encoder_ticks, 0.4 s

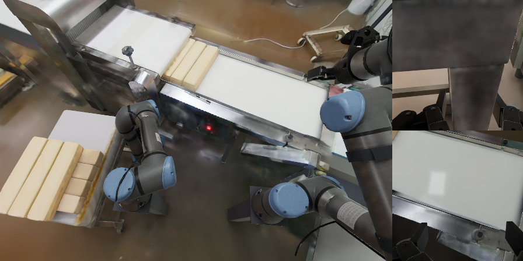R joints -73 -53 -112 -77 82 15, 368 -371 427, 49 0 -87, -1 -100 -1, 88. L joints -67 -199 -86 69 141 -30, 430 570 -364, 16 92 -37, 98 -17 0, 53. Camera -119 29 920, 46 2 -89, 9 -100 2
1218,1446,774,1176,2979,2218,88,1290,-213,1072,2832,3652,1707,53

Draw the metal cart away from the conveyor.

1218,1446,774,1176,2979,2218,88,1308,-214,1074,2840,3643,1717,52
